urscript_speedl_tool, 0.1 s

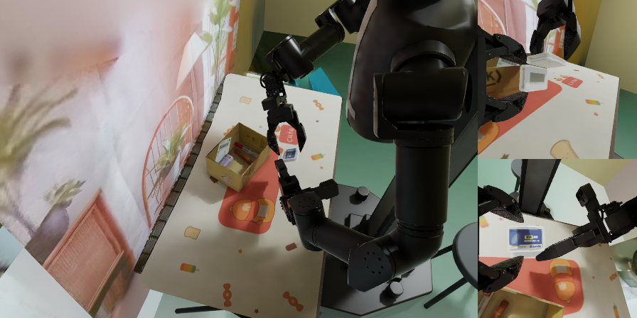R 172 957 770, 24 78 -57, -93 36 11, 70. L 134 993 727, -16 42 89, 24 89 -38, 56. Camera 1093, 0 79 61, 100 0 0

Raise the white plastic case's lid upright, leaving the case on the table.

speedl(in_tool([-0.013, 0.001, -0.107, -0.16, 0.00, 0.18]), a=5) # right
rq_move(169) # right
speedl(in_tool([-0.033, 0.026, -0.086, 0.05, -0.09, -0.36]), a=5) # left
rq_move(137) # left
